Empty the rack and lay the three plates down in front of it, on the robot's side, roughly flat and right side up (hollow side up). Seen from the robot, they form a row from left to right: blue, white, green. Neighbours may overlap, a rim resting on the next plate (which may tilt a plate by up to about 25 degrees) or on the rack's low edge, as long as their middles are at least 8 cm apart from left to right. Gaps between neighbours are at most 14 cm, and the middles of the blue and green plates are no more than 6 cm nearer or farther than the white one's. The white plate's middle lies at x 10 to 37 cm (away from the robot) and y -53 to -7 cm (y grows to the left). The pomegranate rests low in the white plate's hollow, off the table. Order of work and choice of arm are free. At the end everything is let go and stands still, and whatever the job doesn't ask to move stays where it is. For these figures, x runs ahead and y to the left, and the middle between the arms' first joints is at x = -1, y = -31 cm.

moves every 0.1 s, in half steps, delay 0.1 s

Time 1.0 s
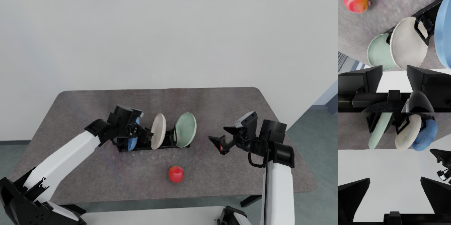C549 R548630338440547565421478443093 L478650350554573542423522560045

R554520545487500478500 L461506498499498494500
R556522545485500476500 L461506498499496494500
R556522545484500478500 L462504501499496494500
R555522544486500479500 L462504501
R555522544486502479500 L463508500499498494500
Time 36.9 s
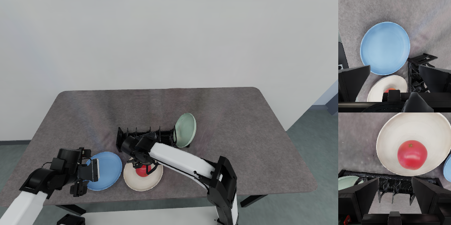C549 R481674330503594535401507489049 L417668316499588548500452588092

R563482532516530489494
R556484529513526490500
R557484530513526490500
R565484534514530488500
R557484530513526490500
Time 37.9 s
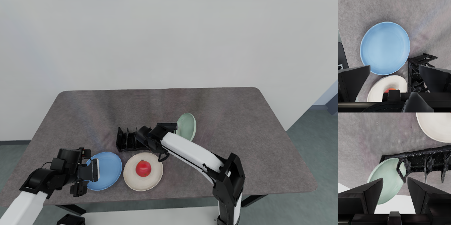C549 R505667343531583546407518531044 L417668316499588548500452588092

R556488529513524490500
R557490530513526490500
R558492529514528488500
R556490529514526488500
R545496524512518491500
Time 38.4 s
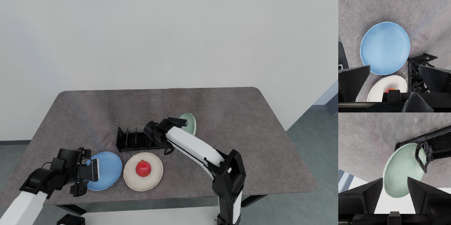C549 R516666350545576547415519550044 L417668316499588548500452588092

R537502520508512493500
R533506520506510495500
R528506516504508495500
R523506512504506495500
R520506510504506495500
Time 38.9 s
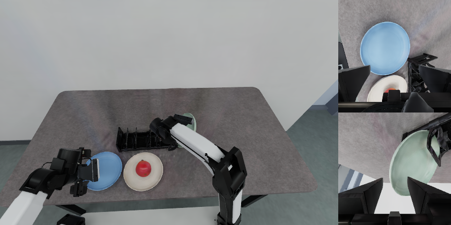C549 R523666355551573546421519558044 L417668316499588548500452588092

R517504510504506495500
R518504509504506495500
R518504509502506497500
R517502508502504497500
R512502504
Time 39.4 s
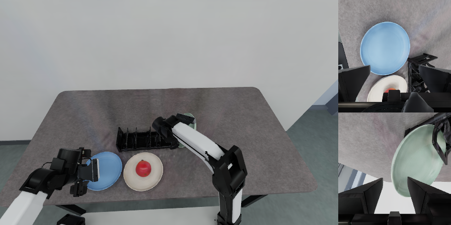C549 R526667357553571545423518561044 L417668316499588548500452588092

R507500500
R506500499
R506498499
R506498499
R506500499
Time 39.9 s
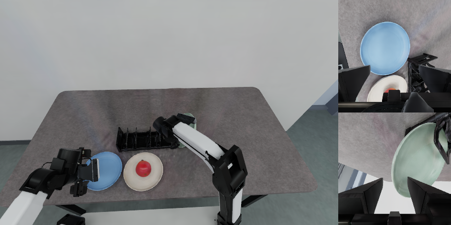C549 R527668357554571546424518562044 L417668316499588548500452588092

hold
hold
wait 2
R510510507
R516522515
R517526520501500498489
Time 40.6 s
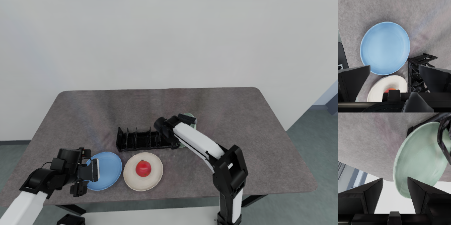C549 R529670358555570545424520562044 L417668316499588548500452588092

R513524520503500500489
R508514513502498501461
R500506507500498500466
R496502505500500500480
R496500502502500501494
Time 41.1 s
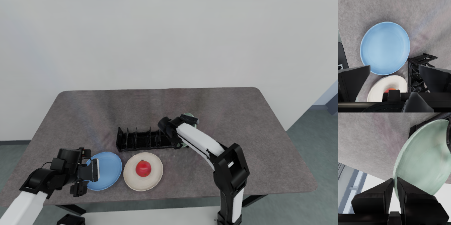C549 R532672360556570545424520562007 L417668316499588548500452588092

R497500500502500501494
R496500502500500503494
R502488501
R504474501
R512446497
R519424494
R525418484
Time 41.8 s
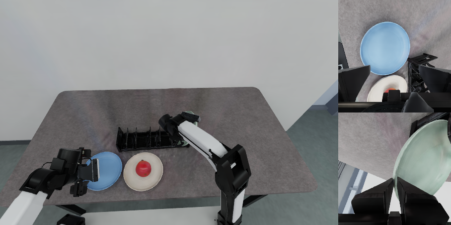C549 R533664360555570545424520562007 L417668316499588548500452588092

R524420475
R514452481
R506482492
hold
hold
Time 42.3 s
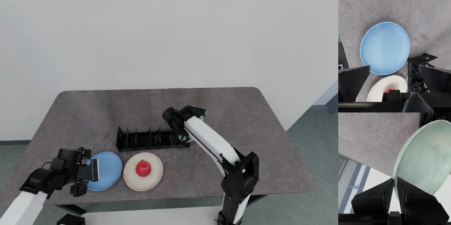C549 R536654357555570545424520562007 L417668316499588548500452588092

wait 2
R502496471500500507494
R502494441499500514494
R498506426500502527494
R496524425499502534494
R495522456498502526494
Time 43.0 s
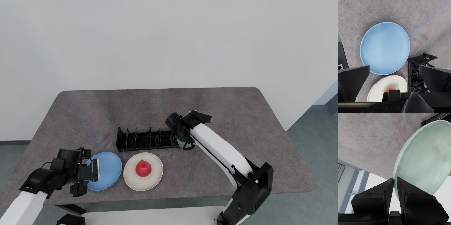C549 R537655344545578544422511562007 L417668316499588548500452588092

R492528464500502527494
R494540455499502534494
R495530464500502527494
R491532468501502528494
R493544460501502536494
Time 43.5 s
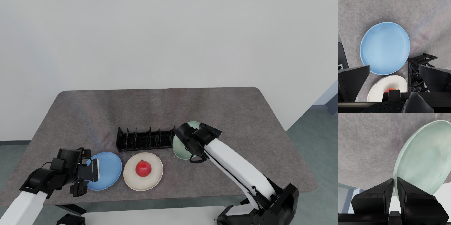C549 R537662335530585542422497562007 L417668316499588548500452588092

R493532470500502527494
R490532473501502528494
R490546463501502536494
R493534470500500527494
R489534474500500530494
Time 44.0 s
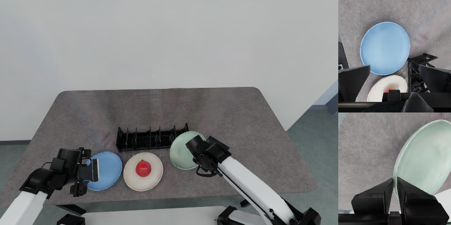C549 R538671325511591540425481564007 L417668316499588548500452588092

R488546469501500536494
R490534473500500527494
R487534478502500531494
R489546472502500537494
R490534477501498528494
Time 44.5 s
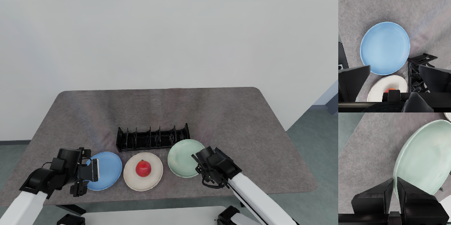C549 R538683317490592539434465566007 L417668316499588548500452588092

R486536482501498528494
R486542482503498532494
R487540480501498528494
R486532492504496518494
R488528503506496512494
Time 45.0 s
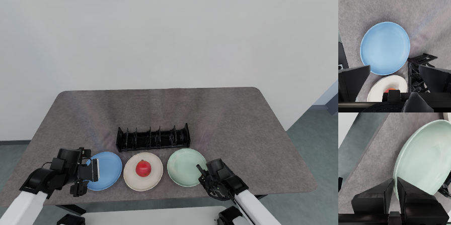C549 R537693311476590537441456568007 L417668316499588548500452588092

R490526503506496509494
R489518504507498508494
R489514504505498506494
R491512506505498506494
R492510504505498506494
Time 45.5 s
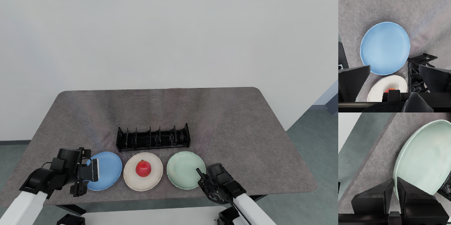C549 R537700311473589537442454567007 L417668316499588548500452588092

R492510504504498505494
R492510504504498505494
R492510504504498505494
R493506500
R494502498
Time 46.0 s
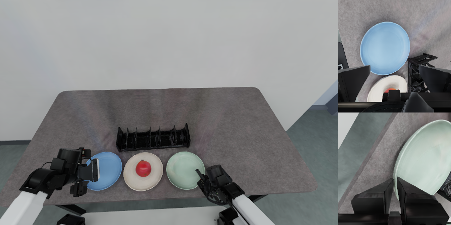C549 R536702311471587539443452566007 L417668316499588548500452588092

R497502498
R497502498
R497502498
R497502498
R497502498
hold
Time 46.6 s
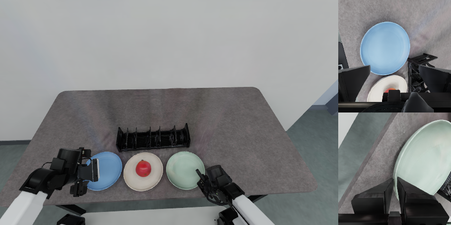C549 R536702311471587539443451566007 L417668316499588548500452588092

hold
hold
R498500499500498500524
R498500499500498500524
R500500500500500500517
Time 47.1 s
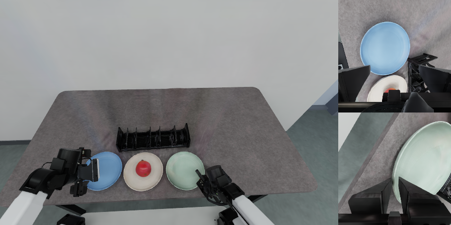C549 R536703311469587538443451566026 L417668316499588548500452588092

hold
hold
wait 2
R506478495
R513458490
R515430494500500500540
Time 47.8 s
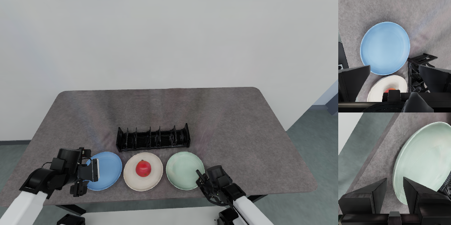C549 R537700310470587539443451566028 L417668316499588548500452588092

R514416498498498499540
R504436528498498499540
R498466553498498499531
R492482564500498500519
R489482572504498501507
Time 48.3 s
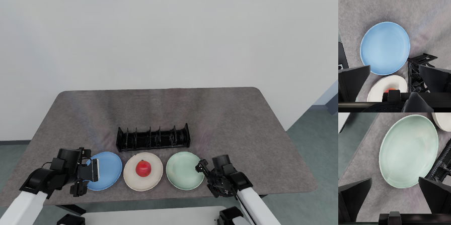C549 R538687317471588537443453567091 L417668316499588548500452588092

R490484567
R490486560
R492488551
R495492534
R496470529
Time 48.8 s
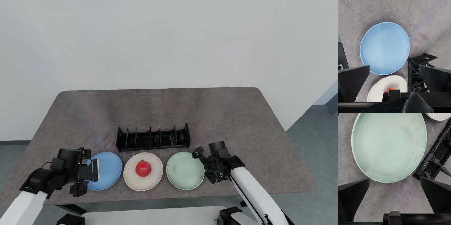C549 R536685328471588538443452567091 L417668316499588548500452588092

R493448532
R496460522
R498486506
hold
hold
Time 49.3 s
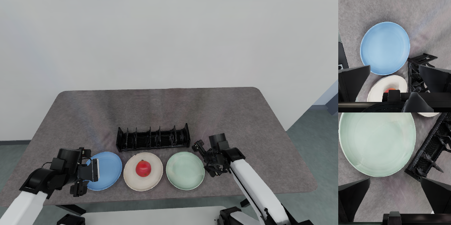C549 R536679333471587539443452566091 L417668316499588548500452588092

R500496503
R499496502
hold
hold
hold
hold
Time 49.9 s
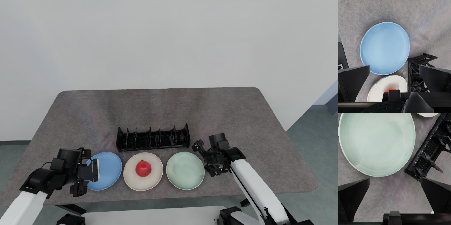C549 R536679333470587539443451566091 L417668316499588548500452588092

hold
hold
hold
hold
hold
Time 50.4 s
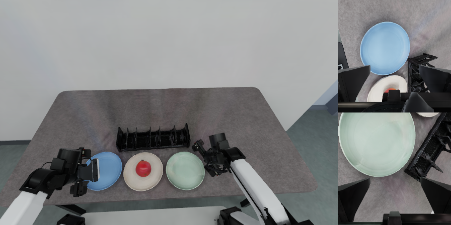C549 R536679333470587539443451566091 L417668316499588548500452588092

hold
hold
hold
hold
hold
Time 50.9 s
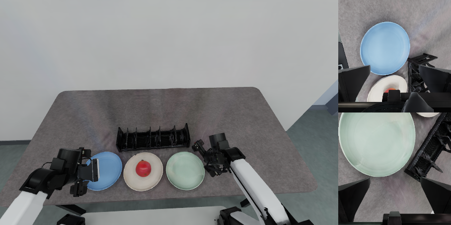C549 R536679333470587539443451566091 L417668316499588548500452588092

done
